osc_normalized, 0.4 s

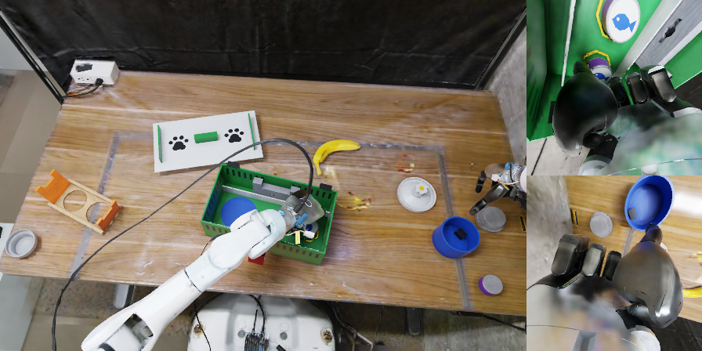R 524 -540 139, -31 5 -95, -82 48 29, 77, tips -38 -118 241, -35 -209 242, -7 -144 142, 13 -146 137, 32 -150 128. L 473 -111 36, 1 -1 -100, 86 -51 1, 47, tips -37 141 234, -38 201 235, -12 153 144, 5 159 133, 24 162 123. Camera 111 -8 1038, 46 2 -89, 5 -100 0

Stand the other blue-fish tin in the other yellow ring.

[0.018, -0.347, -0.112, -0.448, -0.053, 0.048, -0.68, 0.000, 0.000, 0.000, 0.000, 0.000, 0.000, 0.000, 0.000, 0.000, 0.000, 0.000, 0.000, 0.000, 0.000, 0.000, 0.000, 0.000, 0.000, 0.000, 0.000, 0.000, 1.00, 0.000, 0.000, 0.000, 0.000, 0.000, 0.000, 0.000, 0.000, 0.000, 0.000, 0.000, 0.000, 0.000, 0.000, 0.000]
